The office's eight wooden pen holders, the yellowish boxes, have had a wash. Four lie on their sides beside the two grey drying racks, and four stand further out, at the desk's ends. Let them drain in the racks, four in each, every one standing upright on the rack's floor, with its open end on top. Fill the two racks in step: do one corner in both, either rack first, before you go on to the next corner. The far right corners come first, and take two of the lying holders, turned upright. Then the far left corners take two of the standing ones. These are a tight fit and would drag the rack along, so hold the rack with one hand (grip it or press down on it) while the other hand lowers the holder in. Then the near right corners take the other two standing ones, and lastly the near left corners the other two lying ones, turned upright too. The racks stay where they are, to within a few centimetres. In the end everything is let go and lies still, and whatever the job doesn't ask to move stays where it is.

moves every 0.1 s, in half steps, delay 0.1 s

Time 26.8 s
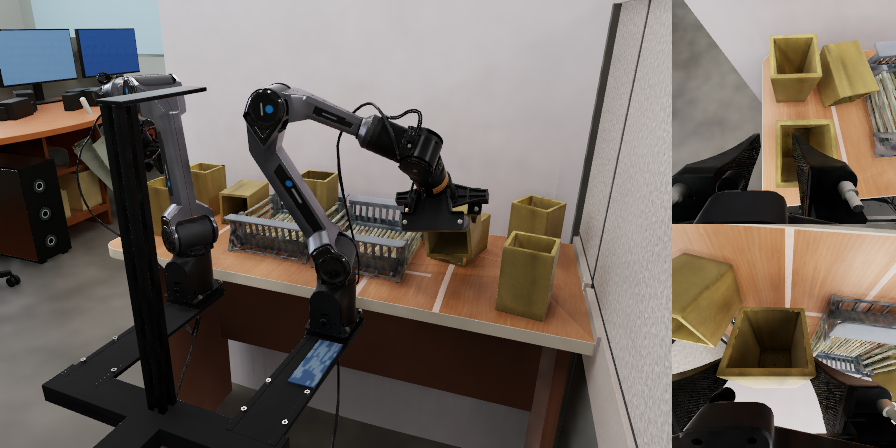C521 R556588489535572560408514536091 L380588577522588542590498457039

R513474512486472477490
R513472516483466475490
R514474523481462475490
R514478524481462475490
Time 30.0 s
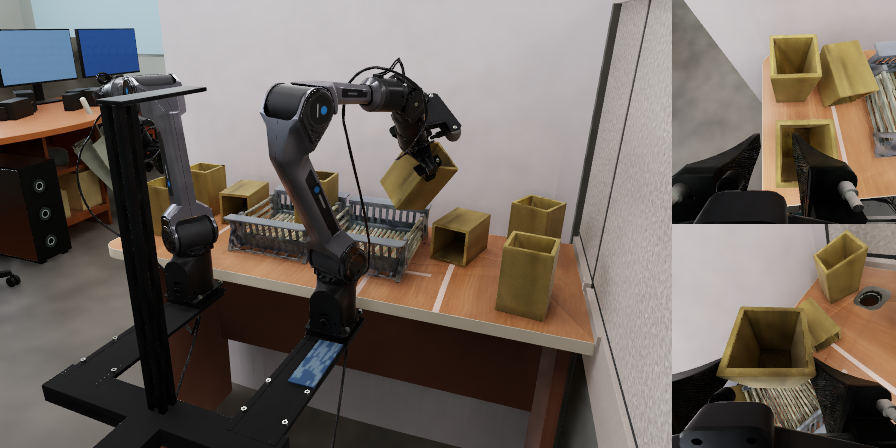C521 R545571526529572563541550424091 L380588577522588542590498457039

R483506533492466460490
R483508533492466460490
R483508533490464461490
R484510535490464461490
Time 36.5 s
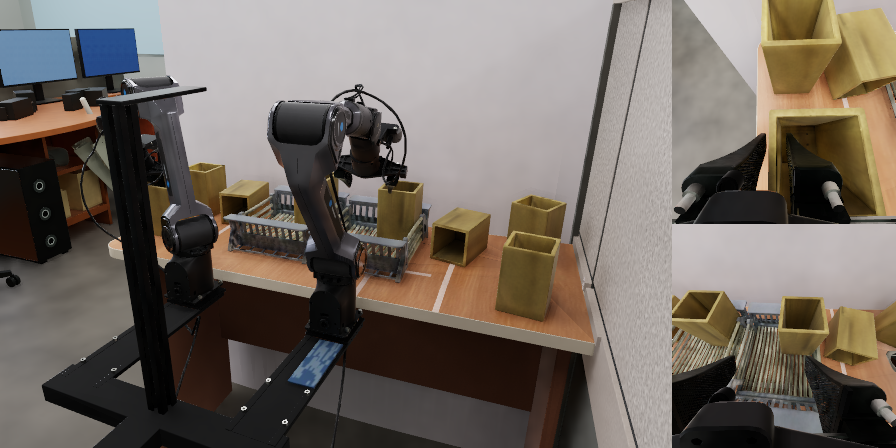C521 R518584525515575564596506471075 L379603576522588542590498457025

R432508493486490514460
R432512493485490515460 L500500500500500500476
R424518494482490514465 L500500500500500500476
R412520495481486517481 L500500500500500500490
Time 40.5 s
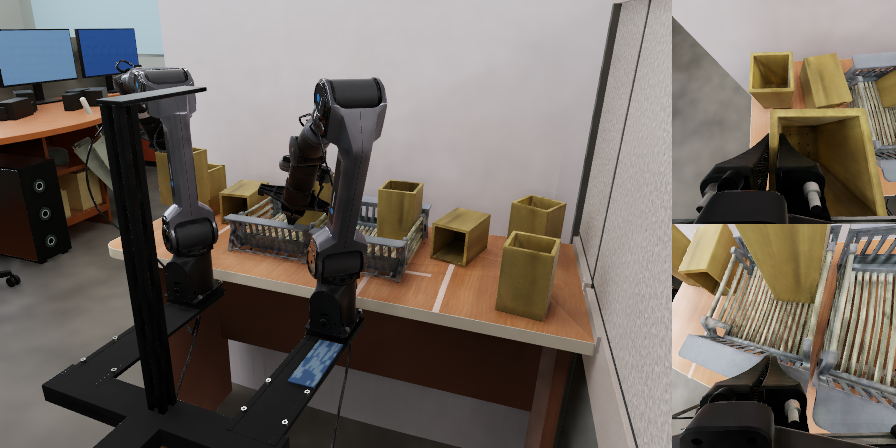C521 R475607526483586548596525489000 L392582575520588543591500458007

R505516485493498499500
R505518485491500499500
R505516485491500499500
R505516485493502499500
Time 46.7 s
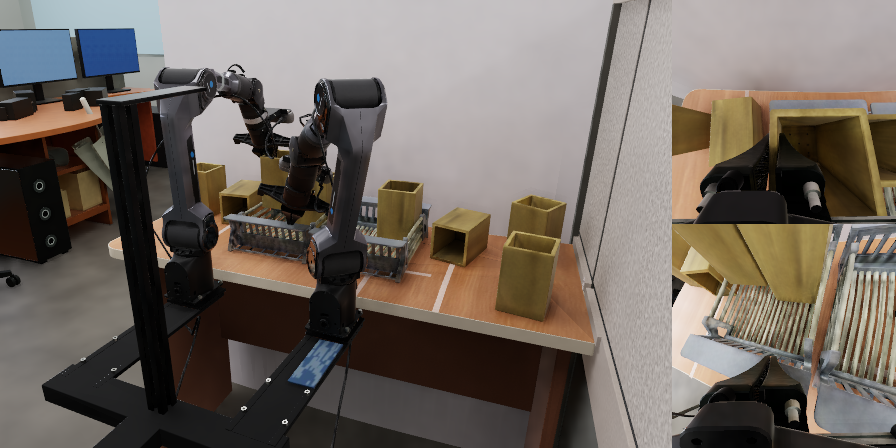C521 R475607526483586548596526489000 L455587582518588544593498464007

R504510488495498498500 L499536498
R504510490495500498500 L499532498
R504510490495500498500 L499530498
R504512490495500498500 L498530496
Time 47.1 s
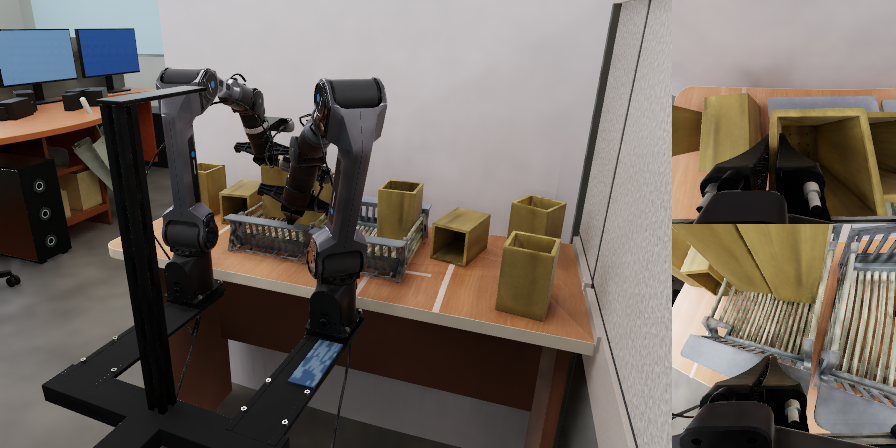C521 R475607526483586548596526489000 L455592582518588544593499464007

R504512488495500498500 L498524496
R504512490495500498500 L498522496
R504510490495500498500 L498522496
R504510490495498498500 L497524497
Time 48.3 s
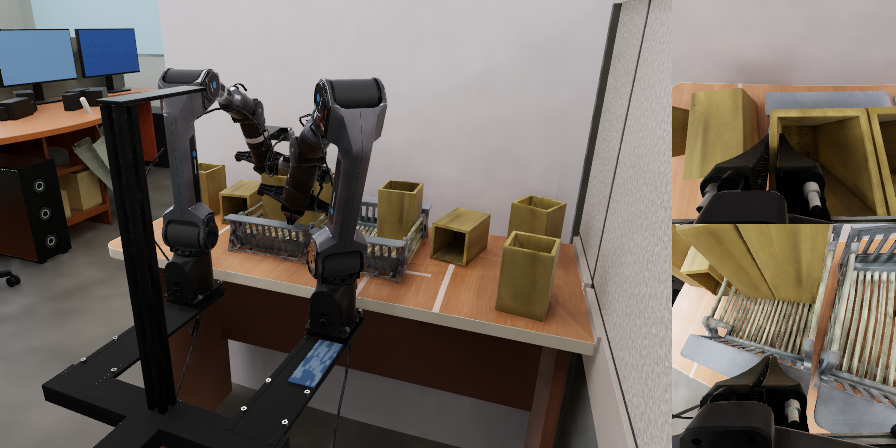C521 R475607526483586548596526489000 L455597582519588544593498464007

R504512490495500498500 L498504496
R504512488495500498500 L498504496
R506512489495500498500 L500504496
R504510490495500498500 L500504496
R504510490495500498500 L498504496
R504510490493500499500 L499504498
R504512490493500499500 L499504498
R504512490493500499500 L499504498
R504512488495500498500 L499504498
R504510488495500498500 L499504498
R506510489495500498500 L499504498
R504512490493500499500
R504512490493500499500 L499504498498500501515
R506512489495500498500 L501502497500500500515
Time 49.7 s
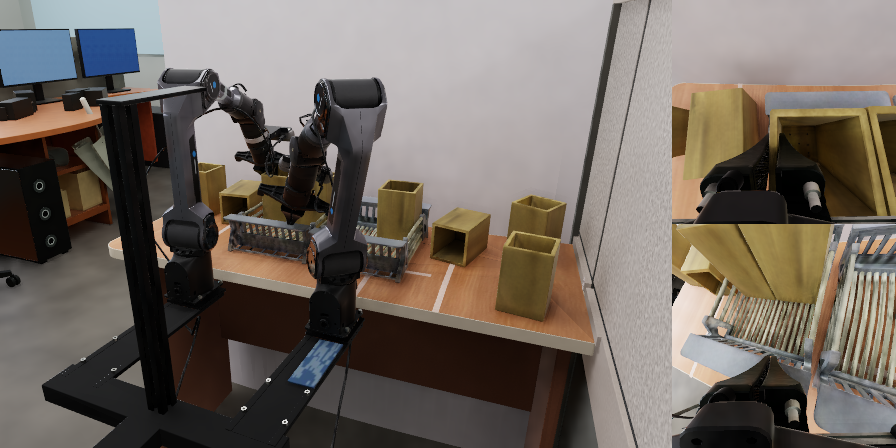C521 R475607526483586548596525490000 L455597582519588544593498464009

R504510488495500498500 L501480497498500501512
R504512488493500499500 L500454500
R504486490493502499500 L498428501
R504460490493500499500 L500408504
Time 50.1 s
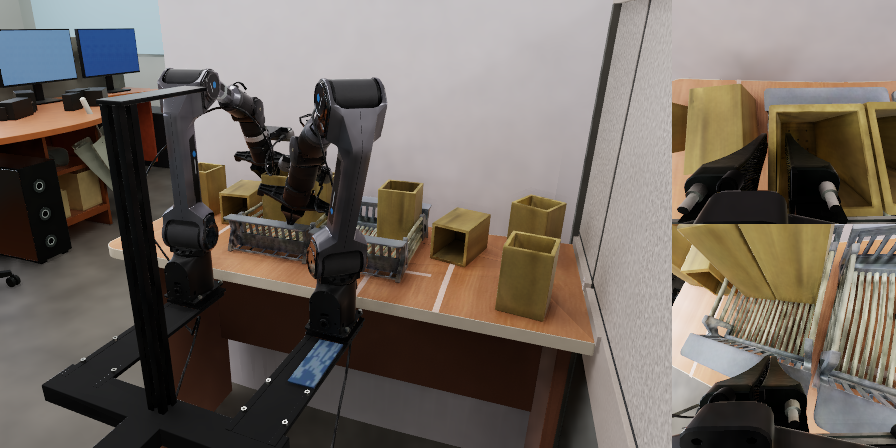C521 R475607526483586548596525490000 L455596581519589541593497464022

R515434485494502496500 L494396507506500500500
R520404492 L489394509506500500500
R539400499514504498500 L465414519505500502500
R556406505523508497500 L445436529505500502500
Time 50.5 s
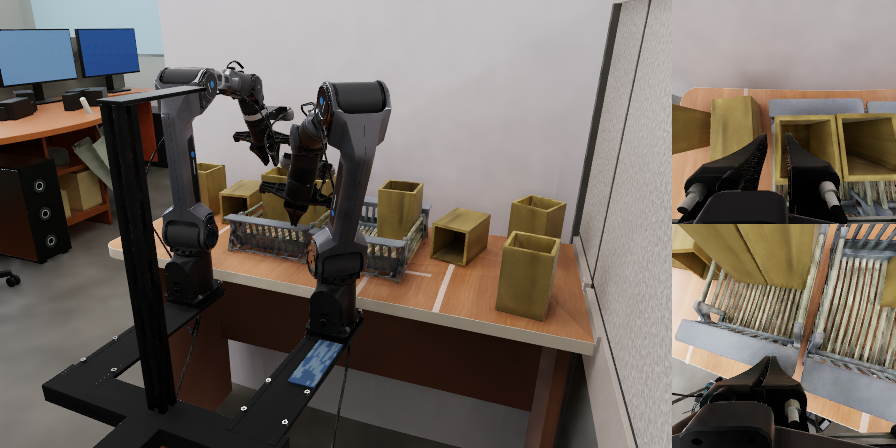C521 R479601519487592538597519486000 L453581582519589541593497464022

R571422499524510495500 L433452536505502502500
R551438507522506495500 L453470528
R555450503521506493500 L453480528504502500516
R566456497521508489500 L446486533504502500516
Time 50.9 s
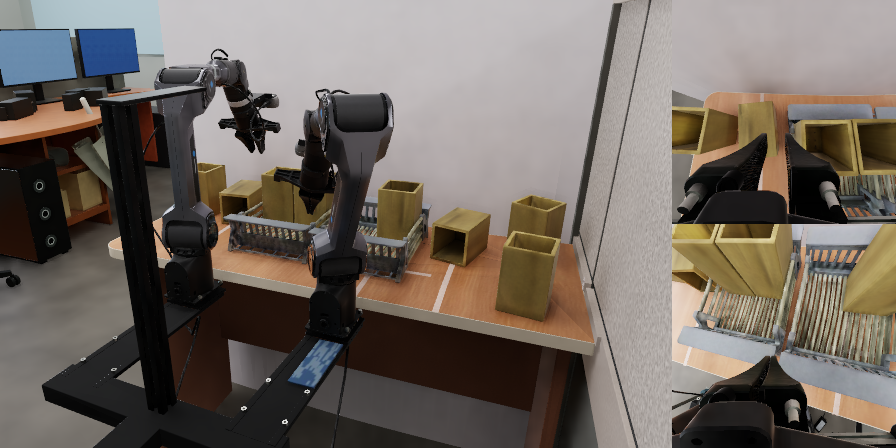C521 R488596516492590542597517483000 L444577586518589542593498464026

R580458489523510486500 L434488540505504502508
R559462495521508489500 L448488532505504502500
R560464495523508486500 L448488530505504502500
R570466491524512484500 L442490533507504501500
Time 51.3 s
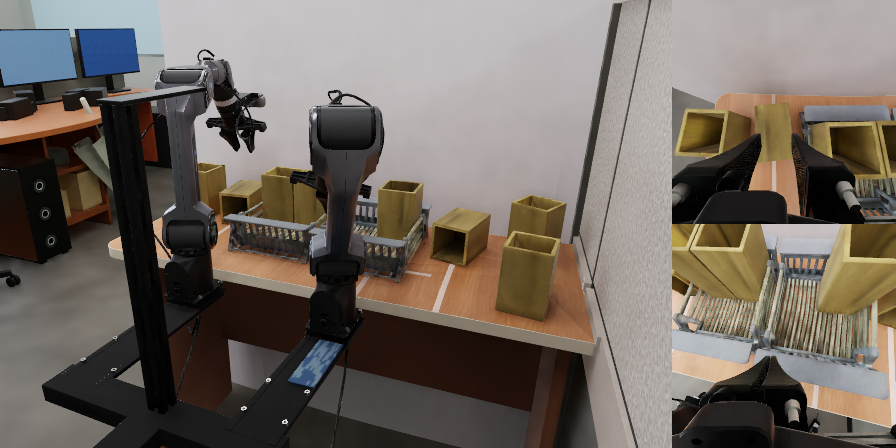C521 R498595512499589545597512478000 L435577591518589542593498464037

R584466483524514479500 L432492539507504501500
R560466493521508483500 L449492529507502501500
R550476497521508483500 L448492530504502500500
R550484497522508485500 L440494533506504500500
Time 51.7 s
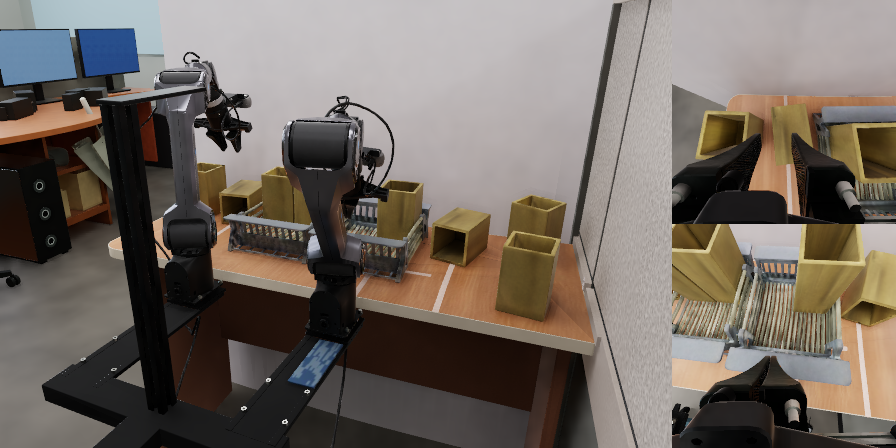C521 R508596507509587548596505473000 L425578596519588543593498464037

R559488495523512482500 L431496537507504501500
R545490505524508484500 L423500538507504501500
R528494515523504488500 L421502539507504501500
R517494521522502491500 L424502536509504501500
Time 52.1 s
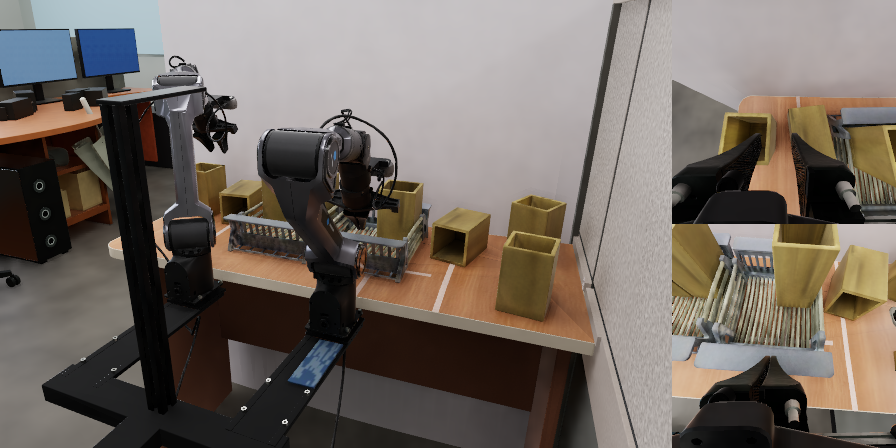C521 R515601503517586549595500468000 L412581602520587544593497463037

R514492524520502492500 L423506534509506501500
R513488527520502492500 L429508532509506501500
R513484527521502493500 L437508530509504501500
R513476527519502494500 L459500521506504500500
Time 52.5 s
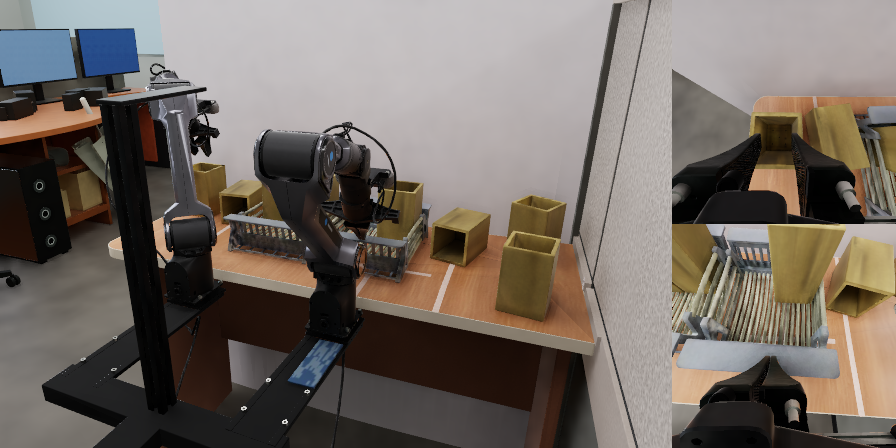C521 R516605503518585550595499468000 L401584606521586546592498462037

R511478526518500492500 L468500517506504500500
R511480526517502495500 L474502515504504500500
R511482526517502495500 L474504515505504502500
R512484523515500494500 L475502513
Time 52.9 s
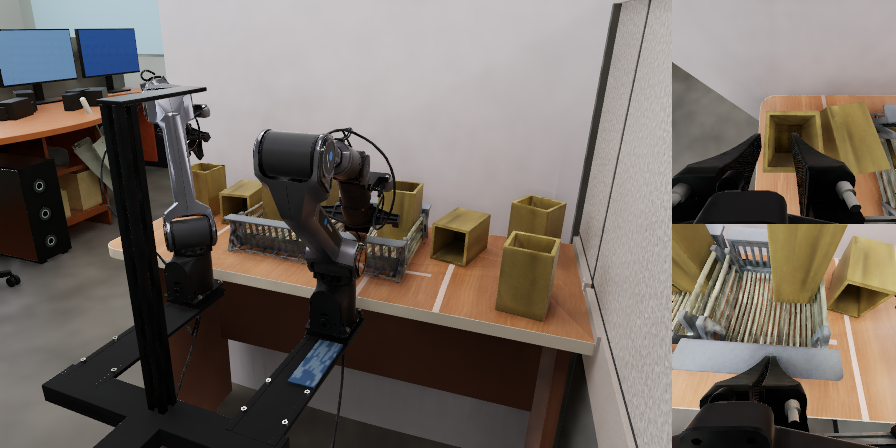C521 R516607503518583552595499468000 L396588609523585547592497460037

R511486521513500495500 L479498511
R509492518511500495500 L487492510
R508498514510502498500 L492486508
R506502510508502499500 L496484506
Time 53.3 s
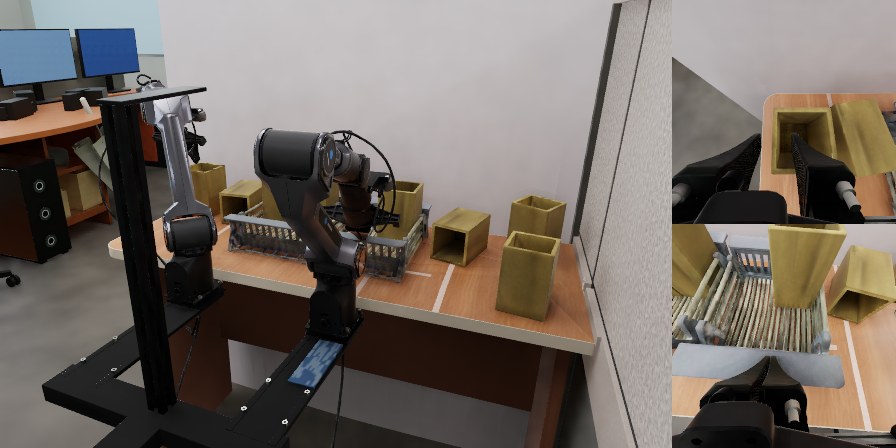C521 R517607505519581555595499469000 L393590610523586546592497460037

R506508508 L498484505
R506512504 L498484505
R504510500 L498484505
R503510497 L498486505
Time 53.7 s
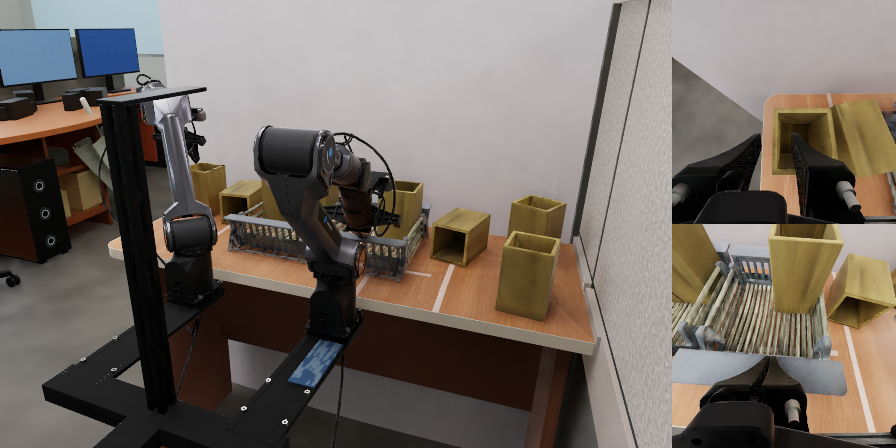C521 R517607507520578559595499469000 L393589610523585547592497460037

R501510493 L499490503
R501510493 L498494501
R501510493
R501510493
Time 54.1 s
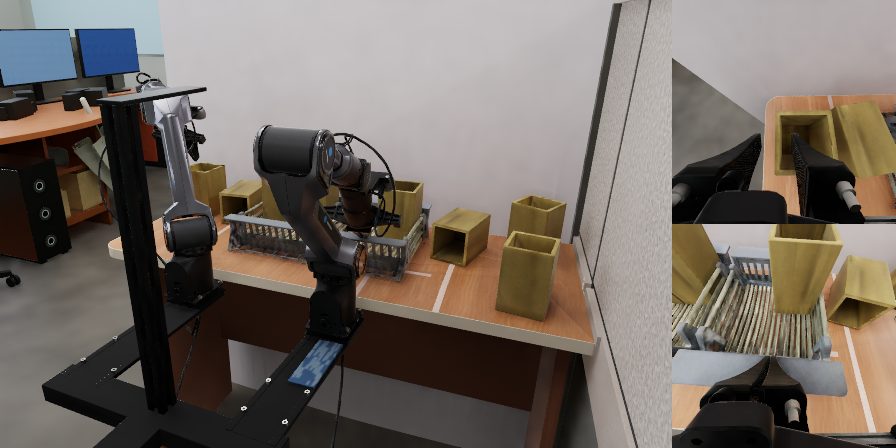C521 R517607508520578559595499469000 L392588611523585548591498459037

R501510493
R501510493
R501510493
R501510493
R501510493
R501510493
R501510493
R501510493 L502520506
R501510493 L503540512
R501510493 L505558517
R501510493 L504570520
R501510493 L508570518
R501510493 L509562518
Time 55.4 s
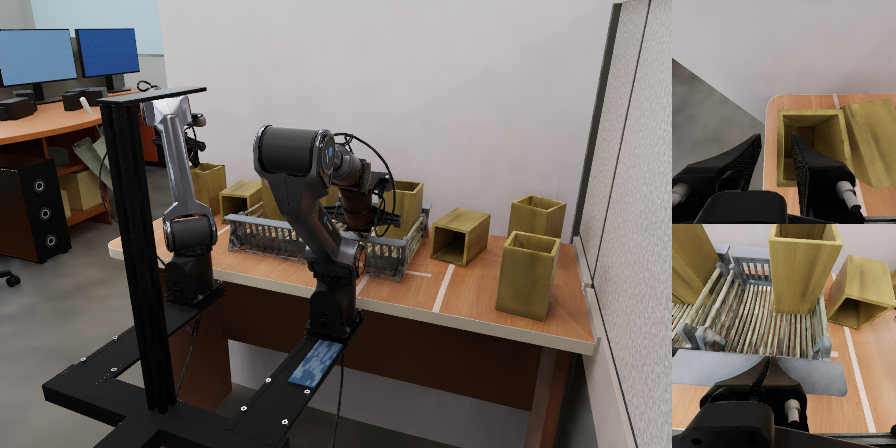C521 R517607508520578559595499469000 L392595612522584549592499460037

R501510493 L510542513499500498487
R501510493 L508526508499500498487
R501510493 L508518503499500498493
R501510493 L507516501
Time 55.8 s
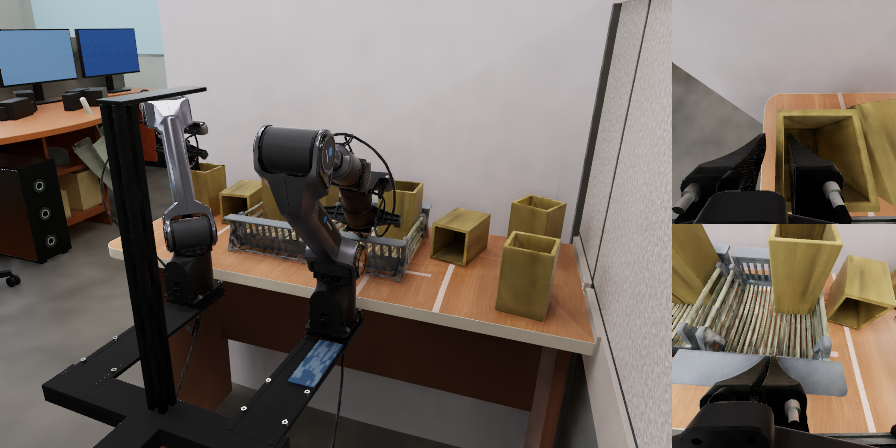C521 R517607508520578559595499469000 L392600614523584549592498460025

R501510493 L505516502
R501510493 L505514502
R501510493 L505512502500500500475
R501510493 L504508500500500500475
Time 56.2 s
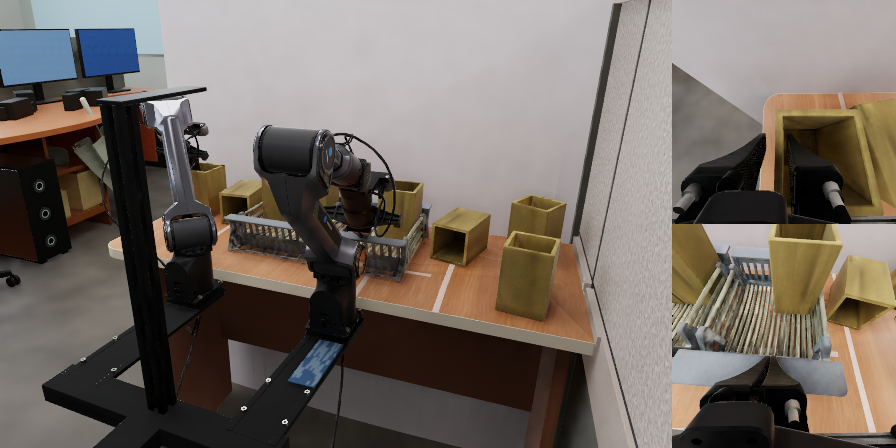C521 R517607508520578559595499469000 L393601614523584549592498460018

R501510493 L502504499500500500489
R501510493 L500504500500500500494
R501510493 L500504500500500500494
R501510493 L500502500500500500494
R501510493 L500476500
R501510493 L500450500
R501510493 L504416500503498501494
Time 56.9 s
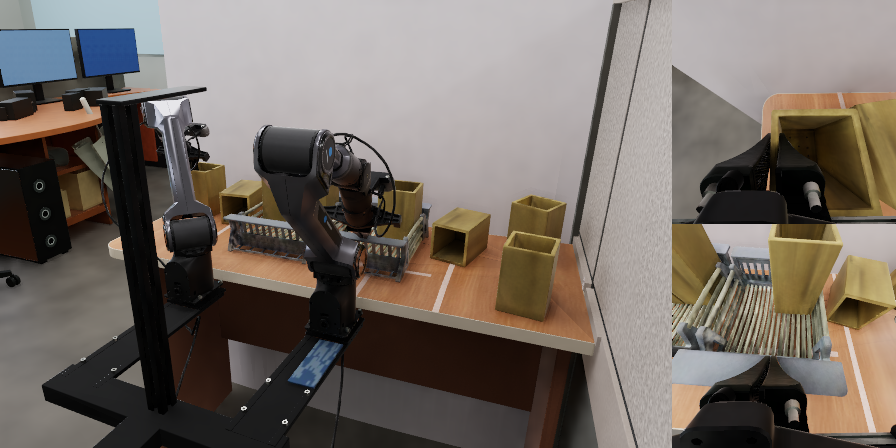C521 R517607508520578559595499469000 L393601614523584548591498460007

R501510493 L510386503507496501494
R501510493 L520374502512494502494
R501510493 L530372500516492502494
R501510493 L530394499513492501494
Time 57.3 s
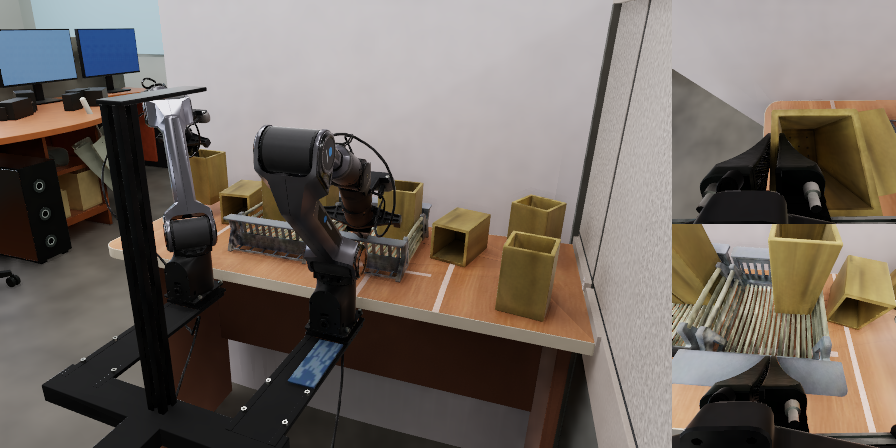C521 R517607508520578559595499469000 L395589615523584550592499461007

R501510493 L523414497511494500494
R501510493 L512438497507496501494
R501510493 L502454495505496502494
R501510493 L498460496505496502494
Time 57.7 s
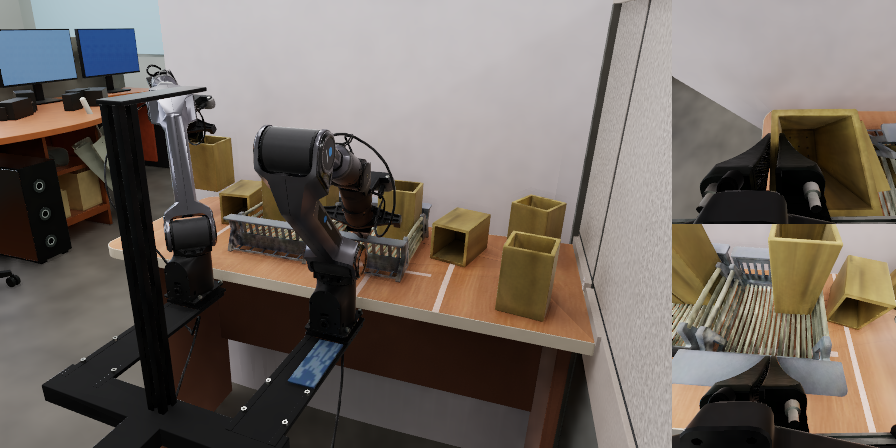C521 R517607508520578559595499469000 L399581615522582553593499462007

R501510493 L497462497507498501494
R501510493 L498462496507498501494
R501510493 L498462496507498501494
R501510493 L497468499505498502494
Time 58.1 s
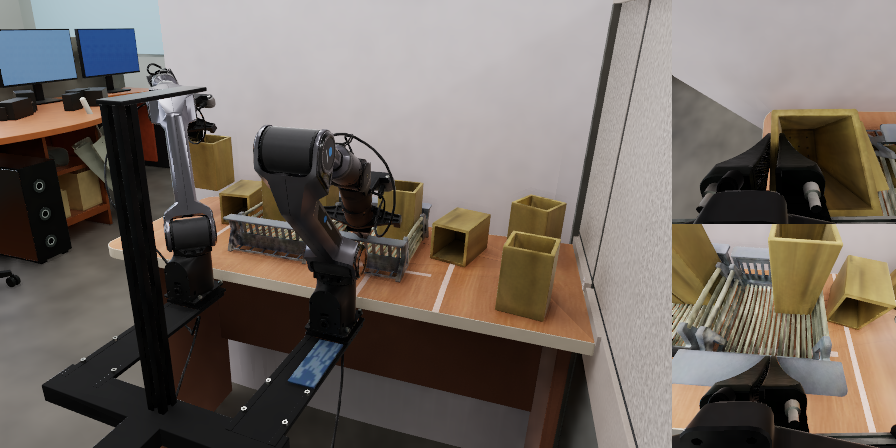C521 R517607508520578559595499469000 L399580615521582553593500463007

R501510493 L497478499
R501510493 L497492499
R501510493
R501510493
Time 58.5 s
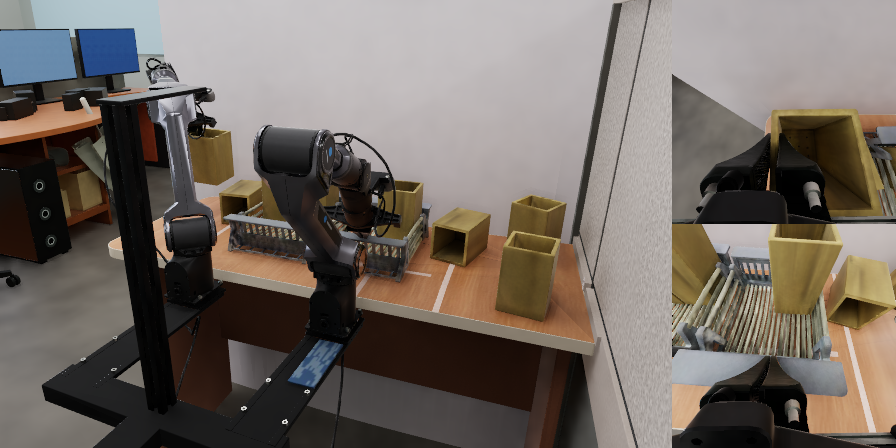C521 R517607508520578559595499469000 L399576615521581555593501463007

R501510493
R501510493
R501510493 L522474500503496501494
R501510493 L543446500507494501494
R501510493 L580426495508492499494
R501510493 L607416493510494498494
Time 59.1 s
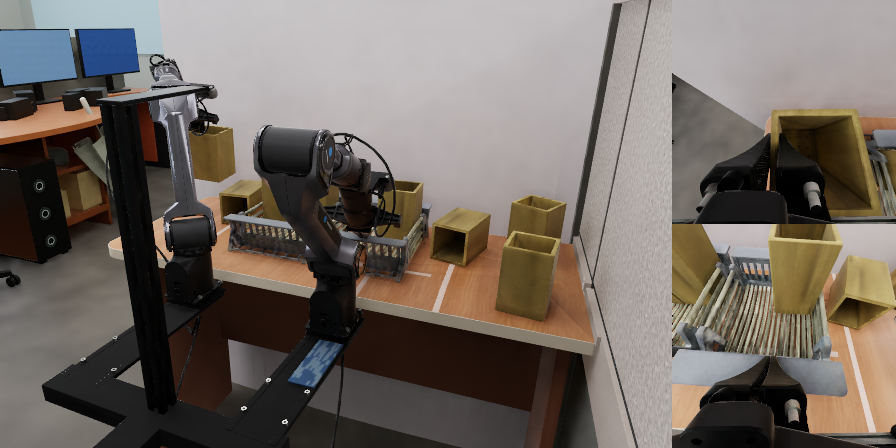C521 R517607508520578559595499469000 L402572614518580557594503466007

R501510493 L606432489507496497494
R501510493 L596450486505496496494
R501510493 L585464485502496495494
R501510493 L556484488
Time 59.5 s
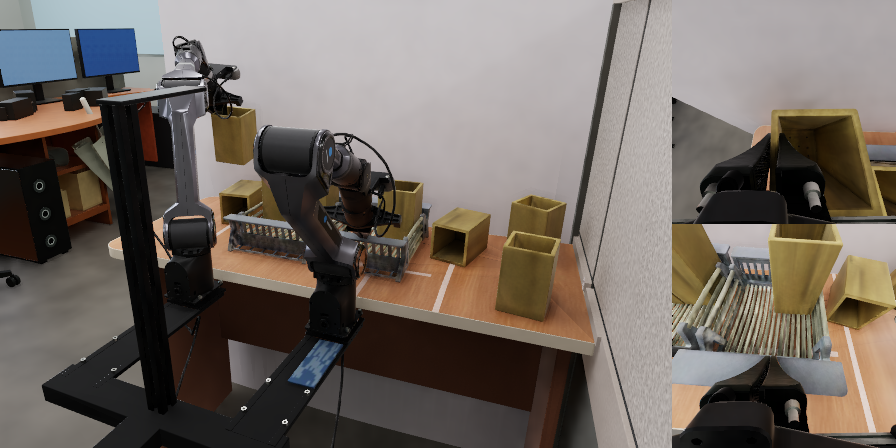C521 R517607508520578559595499469000 L419560613518577561595503468007

R501510493 L557488485500498496494
R501510493 L563488480
R501510493 L576482480503498497494
R501510493 L559484486
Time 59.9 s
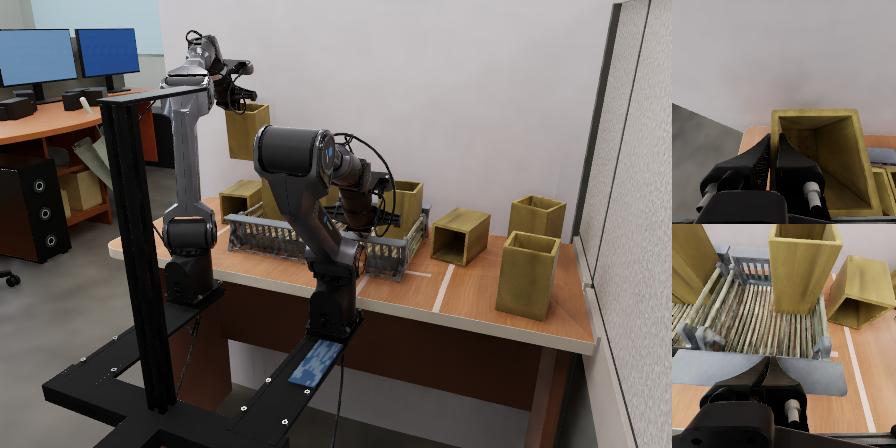C521 R517607508520578559595499469000 L429557609519578560595501469007

R501510493 L559484486505498496494
R501510493 L562486483505498496494
R501510493 L575486478505498496494
R501510493 L559488485
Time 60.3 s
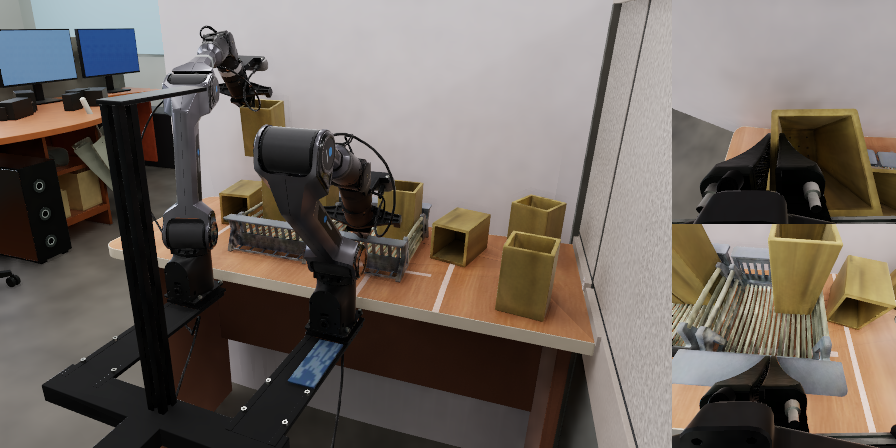C521 R517607508520578559595499469000 L442555605520577561595499470007

R501510493 L557488481505500496494
R501510493 L562490477
R501510493 L574490470503500497494
R501510493 L556490479
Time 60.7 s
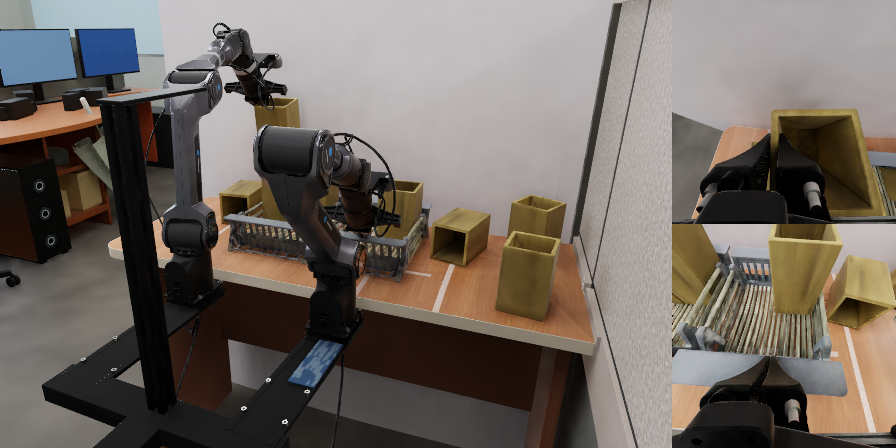C521 R517607508520578559595499469000 L451553600521576561595498470007

R501510493 L555492477
R501510493 L560494471505500496494
R501510493 L572494464
R501510493 L555494475
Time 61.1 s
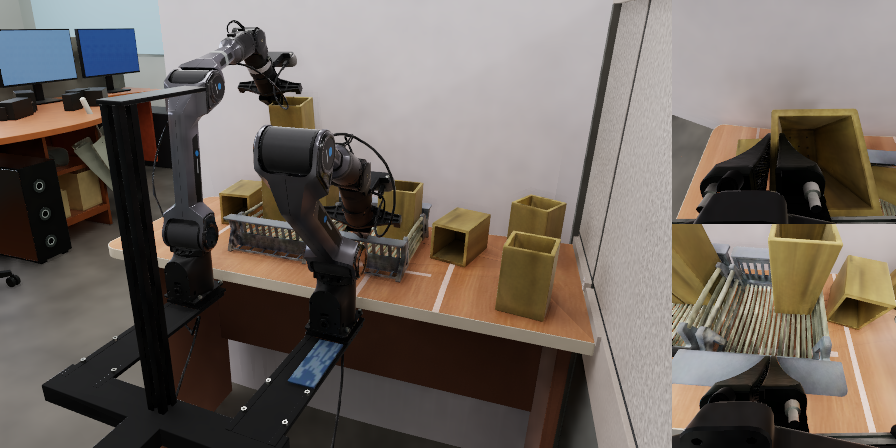C521 R517607508520578559595499469000 L461552595522576561595496470007

R501510493 L554494473505502496494
R501510493 L558496467
R501510493 L570496460503502497494
R501510493 L553494472
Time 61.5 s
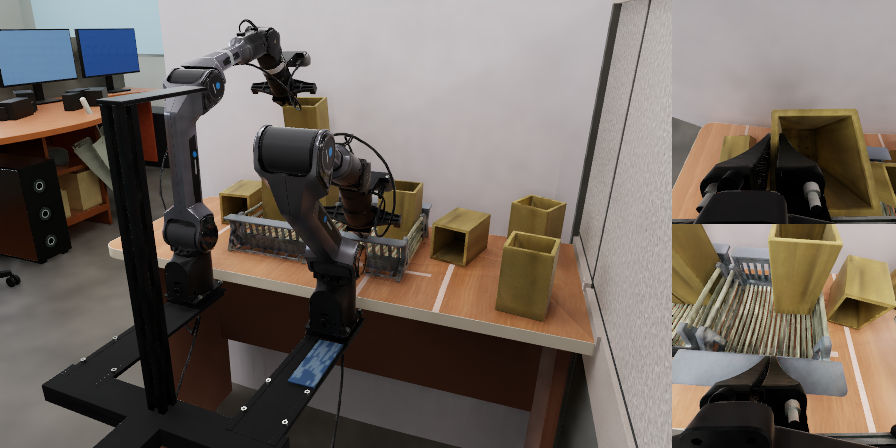C521 R517607508520578559595499469000 L470552588524576561595494469007

R501510493 L552496468
R501510493 L553500461502502499494
R501510493 L565504452499504498494
R501510493 L548504465
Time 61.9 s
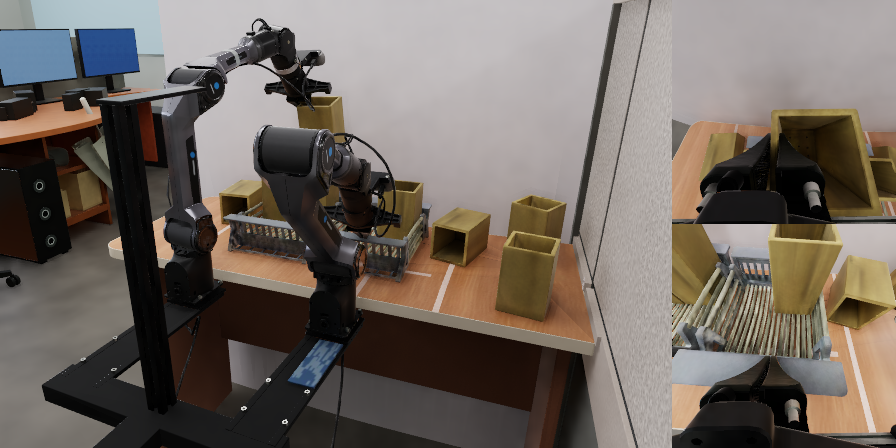C521 R517607508520578559595499469000 L480551581526575561595493468007

R501510493 L547506461
R501510493 L551506455500502500494
R501510493 L560508445498504501494
R501510493 L544506460
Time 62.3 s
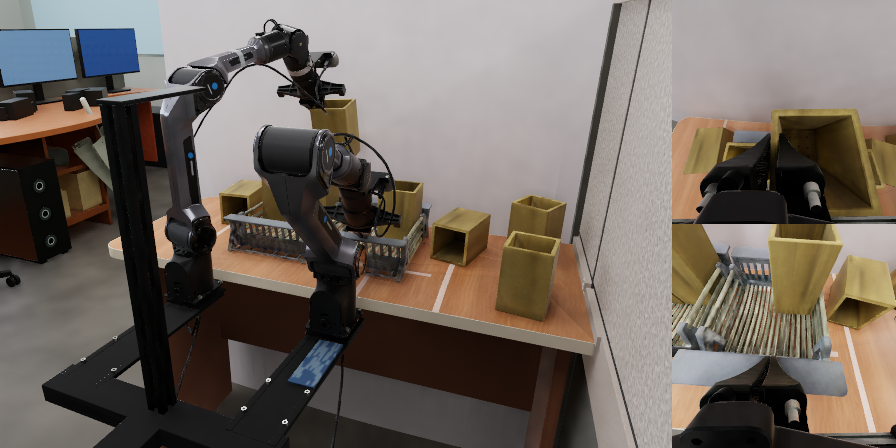C521 R517607508520578559595499469000 L489551574528576559594491467007

R501510493 L541520464497504503494
R501510493 L544534460497502508494
R501510493 L552544453495504509494
R501510493 L539536469497504508494
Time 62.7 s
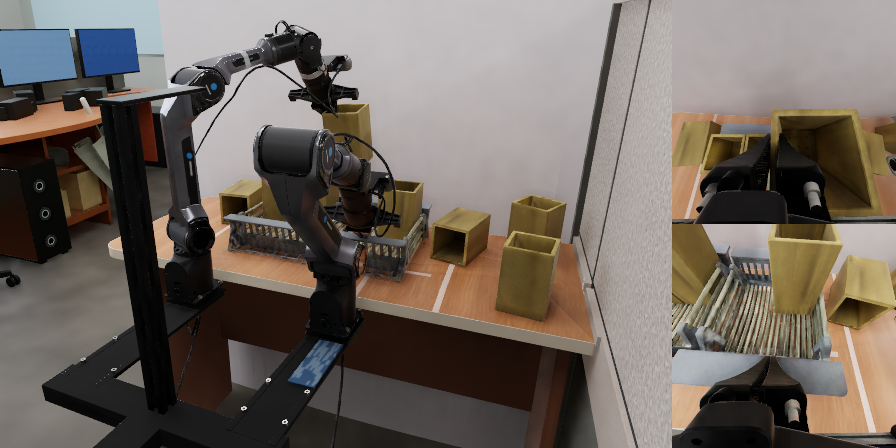C521 R517607508520578559595499469000 L496554565528577557593491465007

R501510493 L530552483493502509494
R501510493 L522562495494502511494
R501510493 L520568496495502513494
R501510493 L523562497496502510494
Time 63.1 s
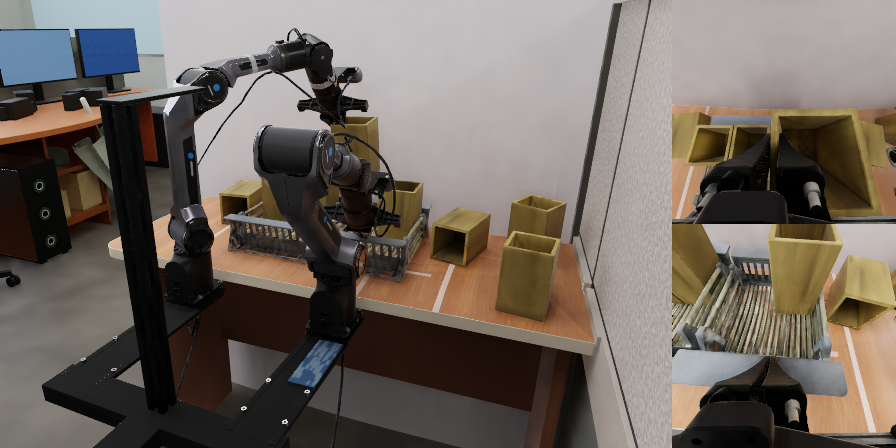C521 R517607508520578559595499469000 L500561561526581553593494465007

R501510493 L520540501499502507494
R501510493 L519530503
R501510493 L516528507502504504494
R501510493 L516530507500504504494
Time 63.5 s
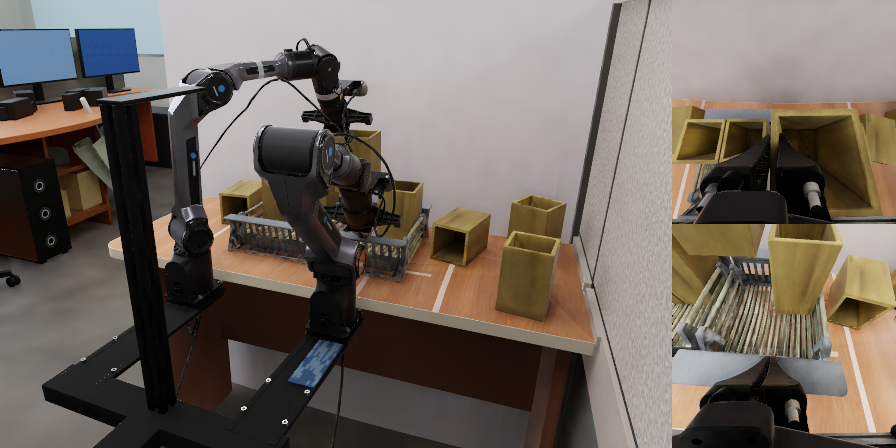C521 R517607508520578559595499469000 L502567560523583550594496465007

R501510493 L516532507500504504494
R501510493 L515530505
R501510493 L515528505500504504494
R501510493 L517526504
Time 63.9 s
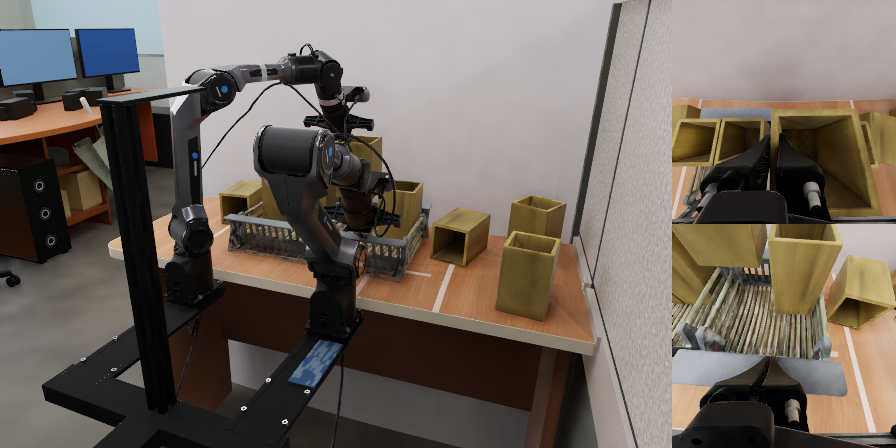C521 R517607508520578559595499469000 L503570560522584549593497465007

R501510493 L514526503
R501510493 L514520503
R501510493 L512514504
R501510493 L510510504
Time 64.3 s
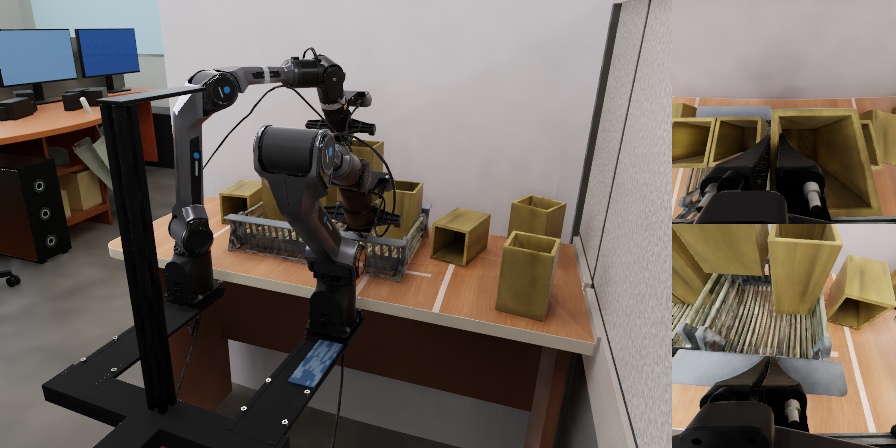C521 R517607508520578559595499469000 L504572560521585548593497464007

R501510493 L508510503
R501510493 L508508503
R501510493 L509508505
R501510493 L506508504
R501510493 L503506503
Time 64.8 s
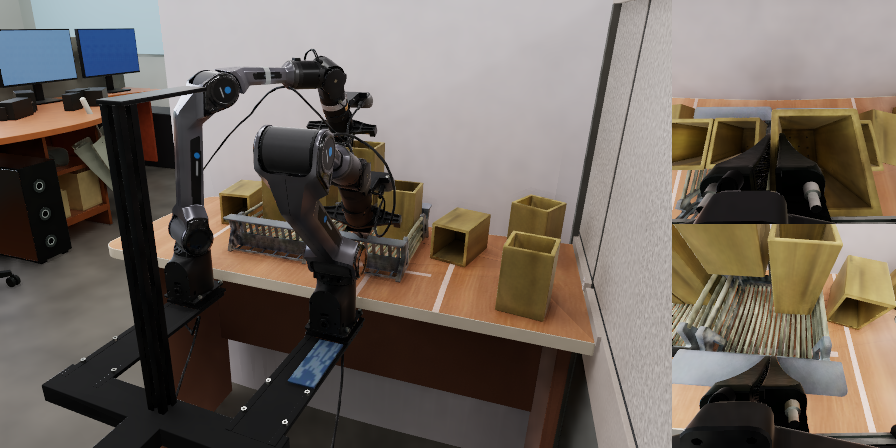C521 R517607508520578559595499469000 L504573560521585549593497464007

R501510493
R501510493
R501510493
R501510493
R501510493
R501510493 L506510498
R501510493 L511520495
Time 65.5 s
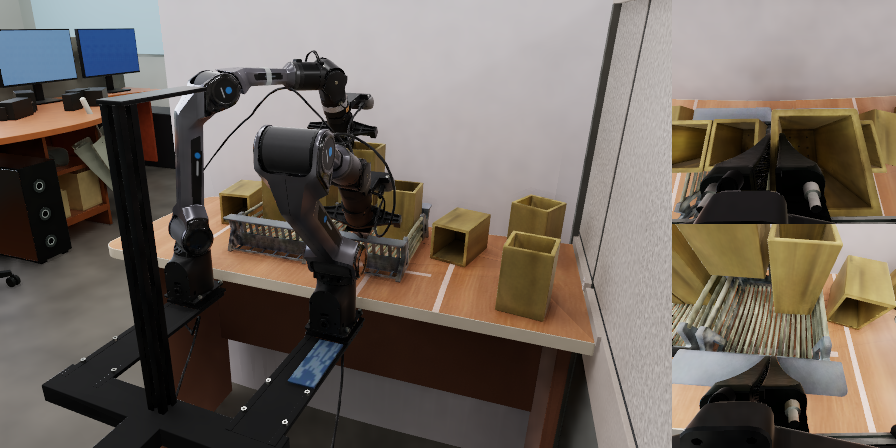C521 R517607508520578559595499469000 L505574561521584549593498463007

R501510493 L514528497
R501510493 L514532497
R501510493 L508532499
R501510493 L504532498
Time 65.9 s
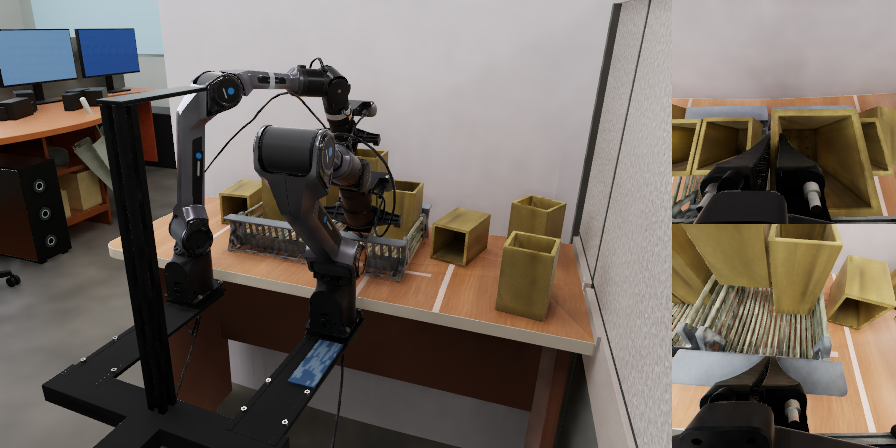C521 R517607508520578559595499469000 L506578560521585549593499463007

R501510493 L502534499
R501510493 L502536499
R501510493 L503542501
R501510493 L501544502
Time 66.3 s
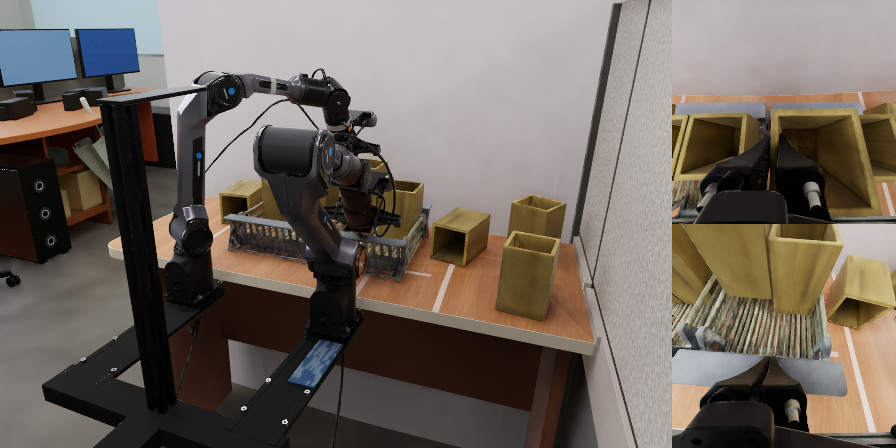C521 R517607508520578559595499469000 L506584560521585549593499463007

R501510493 L501534502
R501510493 L501528502
R501510493 L502524504
R501510493 L500522504
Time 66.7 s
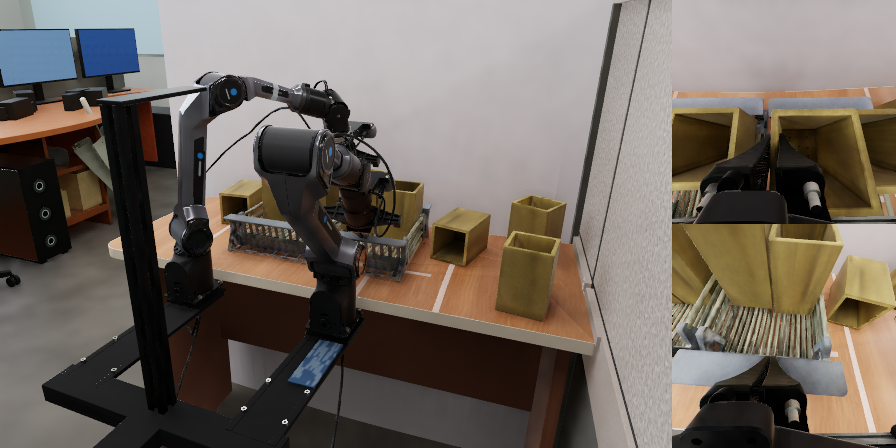C521 R517607508520578559595499469000 L506591560521585549593499463007

R501510493 L500522504
R501510493 L499516503
R501510493 L499514503
R501510493 L500514504
